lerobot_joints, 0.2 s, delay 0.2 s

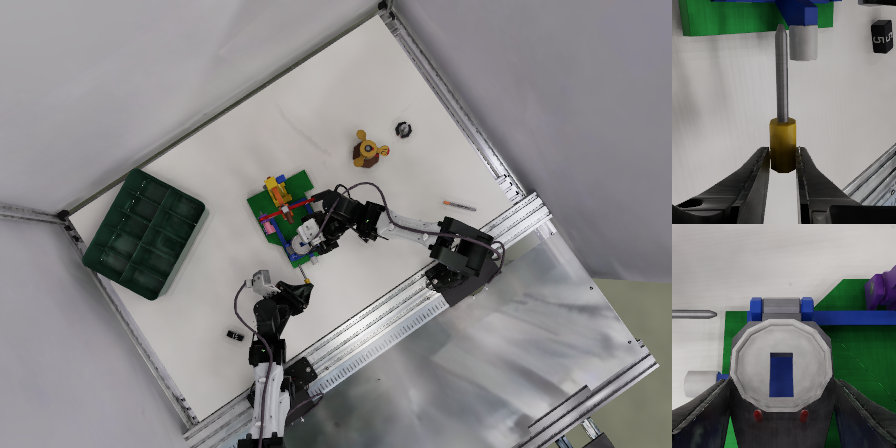R joints 34 102 52 11 -43 -28, 295 14 88, 10 88 -46, 99 -11 0, 58. L joints -30 66 19 5 21 -46, 195 91 72, 42 -68 -61, -8 -69 72, 13. Camera 205 -15 1425, 6 -4 -100, -56 -83 0
{"right_j1.pos": 33.7, "right_j2.pos": 101.6, "right_j3.pos": 52.2, "right_j4.pos": 10.5, "right_j5.pos": -42.9, "right_j6.pos": -28.3, "right_grip.pos": 68, "left_j1.pos": -30.2, "left_j2.pos": 66.2, "left_j3.pos": 19.4, "left_j4.pos": 5.2, "left_j5.pos": 21.4, "left_j6.pos": -46.1, "left_grip.pos": 16}

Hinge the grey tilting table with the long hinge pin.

{"right_j1.pos": 33.7, "right_j2.pos": 101.6, "right_j3.pos": 52.2, "right_j4.pos": 10.5, "right_j5.pos": -42.9, "right_j6.pos": -28.3, "right_grip.pos": 20, "left_j1.pos": -29.2, "left_j2.pos": 67.0, "left_j3.pos": 21.8, "left_j4.pos": 5.6, "left_j5.pos": 20.3, "left_j6.pos": -44.9, "left_grip.pos": 0}
